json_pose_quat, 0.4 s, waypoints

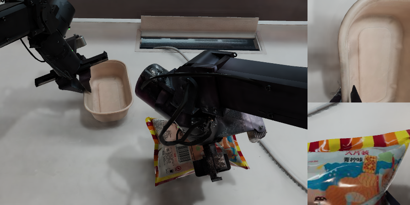R 312 -97 102, 37 -29 -88, -93 -20 -32, 74. L 481 172 65, 16 -28 -95, 19 -93 31, 6. Camera -51 -3 599, 68 2 -73, 3 -100 0
{"right": {"position": [0.312, -0.097, 0.102], "rotation": [0.012, -0.735, 0.633, -0.241], "gripper": 0.074}, "left": {"position": [0.481, 0.172, 0.065], "rotation": [0.150, 0.981, 0.106, 0.067], "gripper": 0.006}}

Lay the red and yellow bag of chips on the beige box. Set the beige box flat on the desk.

{"right": {"position": [0.309, -0.117, 0.122], "rotation": [0.062, -0.844, 0.481, -0.231], "gripper": 0.069}, "left": {"position": [0.418, 0.150, 0.072], "rotation": [0.128, 0.935, 0.315, 0.102], "gripper": 0.000}}
